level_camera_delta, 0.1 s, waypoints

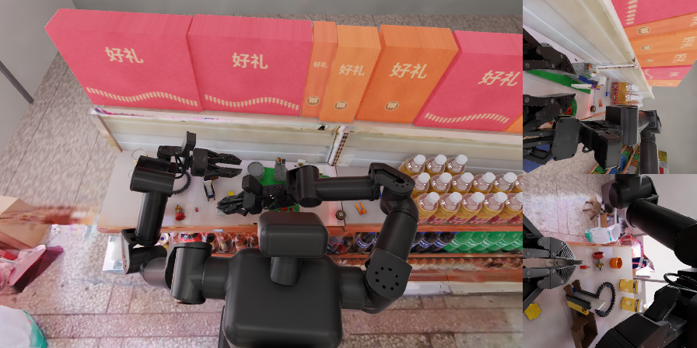R -137 1001 479, -87 50 7, 8 1 100, 10. L -74 886 578, 93 34 10, 10 1 -99, 32. Camera 1088, 1 85 53, 100 -1 0

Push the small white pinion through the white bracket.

R522497506490506505490 L499500501499501500501
